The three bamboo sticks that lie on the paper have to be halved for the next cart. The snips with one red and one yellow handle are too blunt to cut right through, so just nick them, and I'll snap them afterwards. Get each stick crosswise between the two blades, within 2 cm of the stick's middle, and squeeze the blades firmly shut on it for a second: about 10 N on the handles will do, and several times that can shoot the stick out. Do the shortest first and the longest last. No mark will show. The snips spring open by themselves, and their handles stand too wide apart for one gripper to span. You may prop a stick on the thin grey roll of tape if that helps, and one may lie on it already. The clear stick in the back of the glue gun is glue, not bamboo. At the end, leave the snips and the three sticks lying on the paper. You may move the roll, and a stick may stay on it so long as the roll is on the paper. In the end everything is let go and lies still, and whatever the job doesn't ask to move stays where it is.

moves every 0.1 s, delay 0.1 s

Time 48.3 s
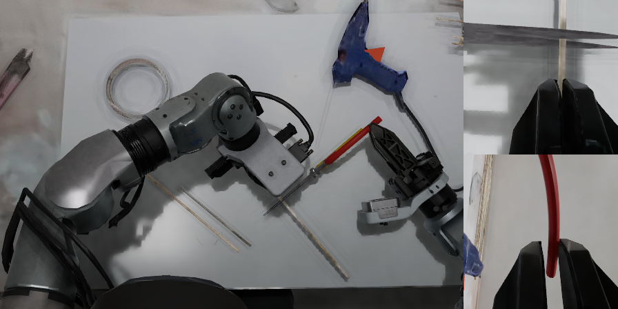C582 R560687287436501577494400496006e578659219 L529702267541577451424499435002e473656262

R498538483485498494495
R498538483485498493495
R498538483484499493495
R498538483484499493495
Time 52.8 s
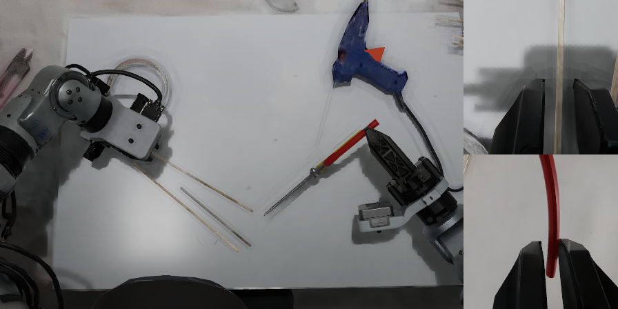C582 R557680284436501577475405480006e580655210 L488711279556577468451499413014e443657256

L499501499
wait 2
R500497504498500499495 L500498499
R500495507496500497495 L500495499
R501493512490501494495 L500488498
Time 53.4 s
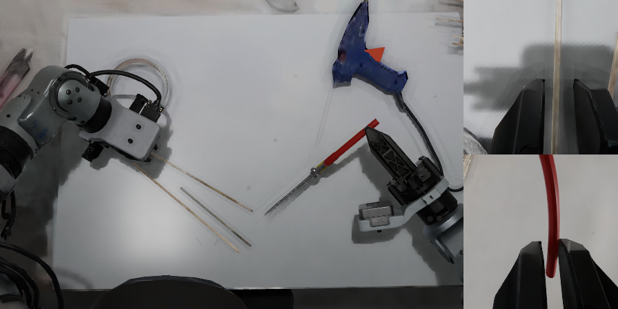C582 R557680285436503577474405482006e580655210 L488711279555577467450499413014e443657256

R501492516486503491495 L500481498500499499500
R501497517482504488494 L500472493
R501502515479505487495 L502467489500499497500
R502507512477505487495 L502465483
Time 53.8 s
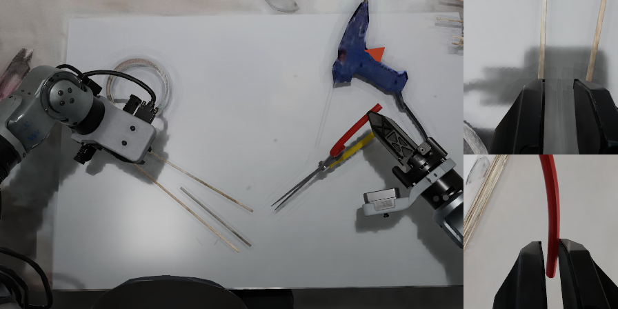C582 R558679290441525577461408500006e582649213 L486705277554578468451498413014e439653254

R503511510476505487495 L504465479500500497500
R503515507476505487495 L503469478
R505519505475506487495 L503473478
R507521502475507486495 L503481484500501499500
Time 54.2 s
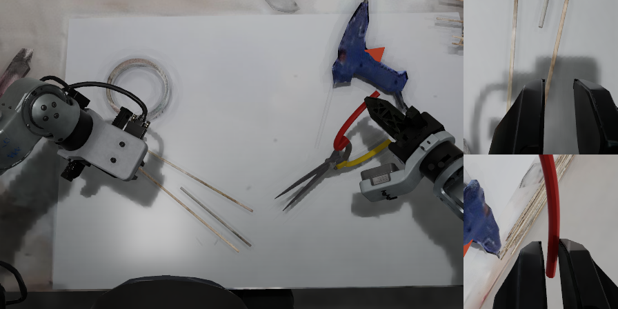C582 R558682294451554569447419526006e583644219 L485695271555577468451498413014e432646250

R507522501474507486495 L503485488
R508524499474507486495 L504491495
R508526499474507486495 L502494499
R508528496473506485494 L503496501
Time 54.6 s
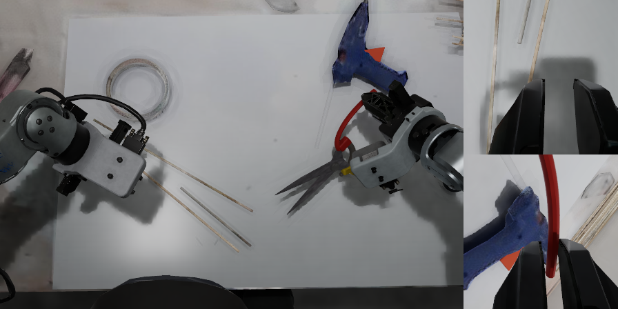C582 R559689296466578553439439551006e581645228 L485691267554578467450498413014e430643247

R509529495473507485495 L503497501
R511530492472507484495 L503497501
R512532491472508483495 L503497502
R512533488474507484495 L502497501
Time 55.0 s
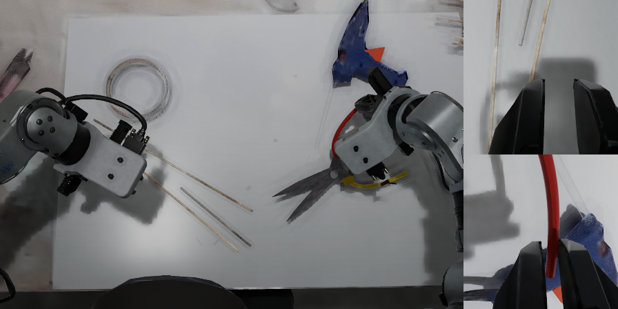C582 R560698295483595527435469569006e576648238 L485691267554577467450498413014e430643247

R513534485476507485495 L501498501
R514529486483505488495
R511523489489503491495
R509513494495501494495
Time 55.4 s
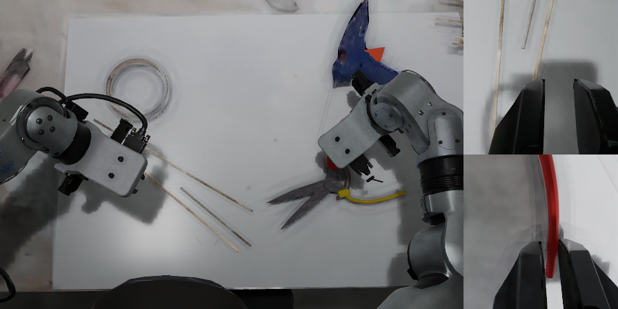C582 R562709291496600503438495578006e569652246 L485690267555577467450499413014e430643247

R505507498498500496495
R504503500
R504503499
R503503499
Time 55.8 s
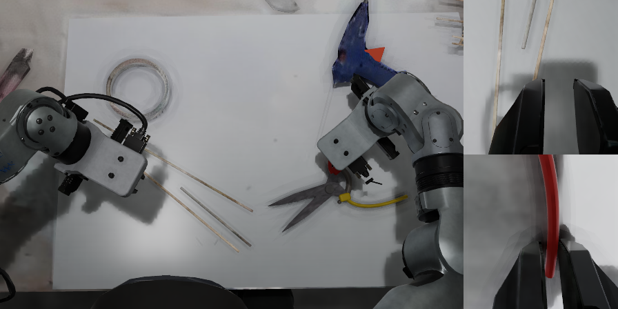C582 R562711290498600500438498578006e568652247 L485690267555577468450499413014e430643247

R503503499
R503503499
R503503499
R503502499
R503502499
R503503499499500498520
R503503499499500498521
R502502499499500498516
R501502498
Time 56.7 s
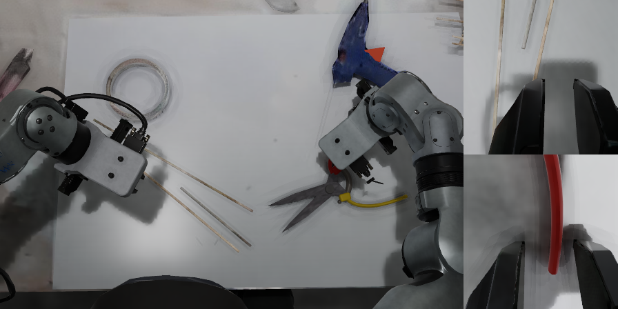C582 R563711290499600500439499579025e568652247 L485690267555577468450499413014e430643247

R501503498
R501502498
R501502498
R501499498
R501496498
R503489498
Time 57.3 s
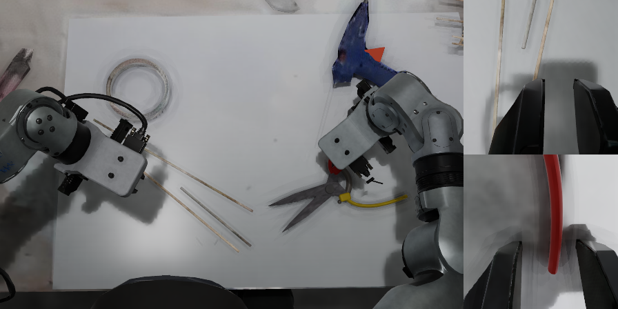C582 R563711290500600500438499579025e569652246 L485690267555577468450499413014e430643247

R506481498
R516473496501500499500
R522470494502499499500
R533470490504499498500
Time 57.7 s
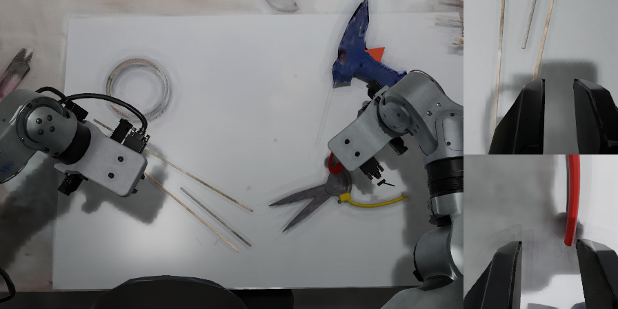C582 R568704288501600500439501579025e572648243 L485690267555577468450499413014e430643247

R539472487505498497500
R547474485506499495500e518473479
R547476485506499495500e514474481
R544482484504499494500
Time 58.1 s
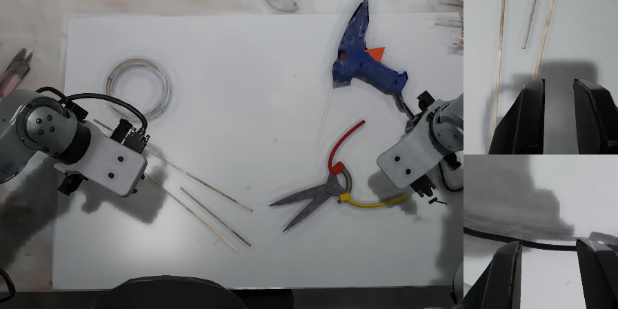C582 R584695282508599507438499579025e578642237 L485690267555577468450499413014e430643247

R539486486503499495500
R532489489502500495500
R525491492502501496500
R514494495501501497500
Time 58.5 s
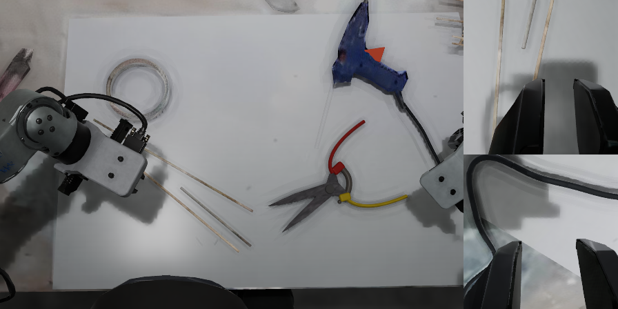C582 R593692279511599510437499577025e580637233 L485690267555577468450499413014e430643247

R509496497
R505497499
R505497499
R505497499
R504497499
R504498500
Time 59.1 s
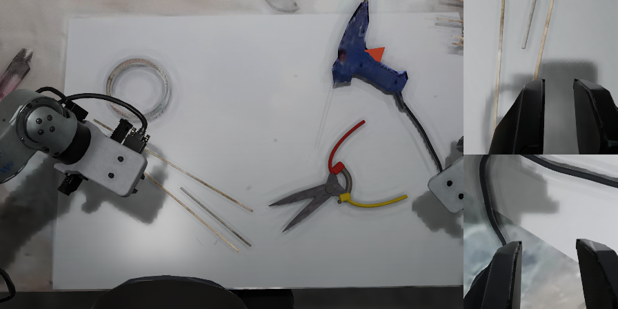C582 R595691278512599510437500578025e580636233 L485690267555577468450499413014e430643247

R502498500
hold
hold
hold
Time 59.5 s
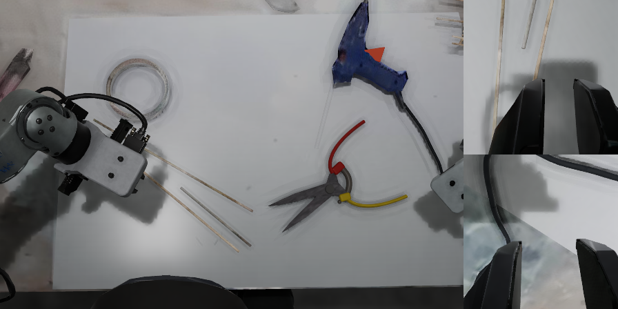C582 R596691278513599510437500578025e580636233 L485690267555577468450499413014e430643247

hold
hold
hold
hold
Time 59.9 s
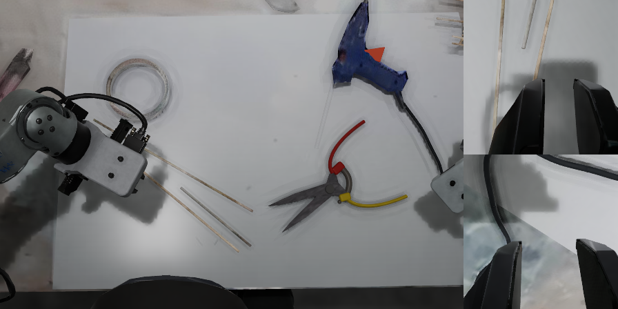C582 R596691278513599510437500578025e580636233 L485690267555577468450499413014e430643247

hold
hold
hold
hold
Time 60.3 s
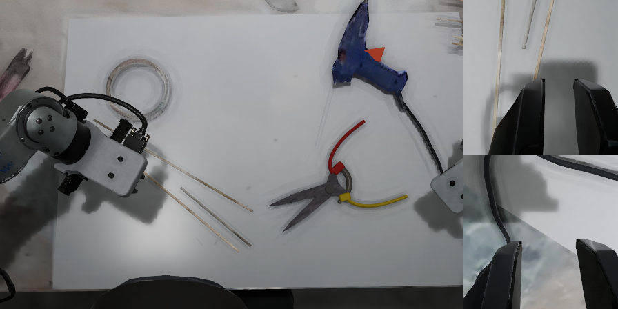C582 R596691278513599510438500578025e580636233 L485690267555577468450499413014e430643247

hold
hold
hold
hold
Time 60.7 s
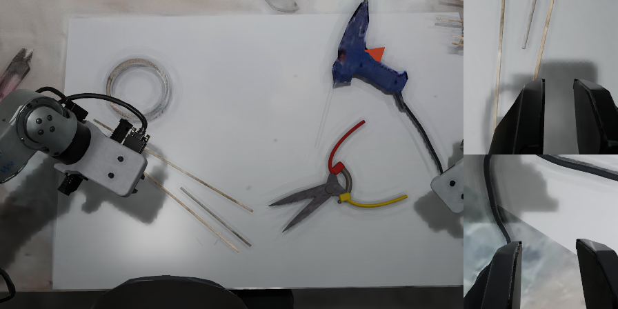C582 R596691278513599510438500578025e580636233 L485690267555577468450499413014e430643247

done
